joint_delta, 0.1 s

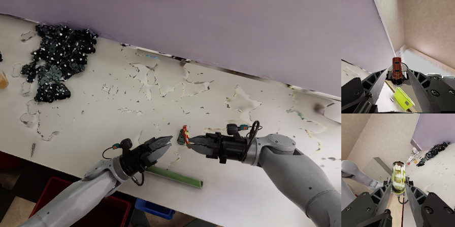R joints -23 -49 -21 -64 101 2 79, 382 -38 198, -18 98 2, 71 14 -69, 29. L joints 101 -67 -65 -86 -71 -8 -55, 365 16 193, 57 -69 44, -71 -16 68, 45. Camera 156 -51 848, 41 13 -90, 30 -95 0

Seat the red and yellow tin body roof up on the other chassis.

R495496504500505499503490 L496497502497502501504499
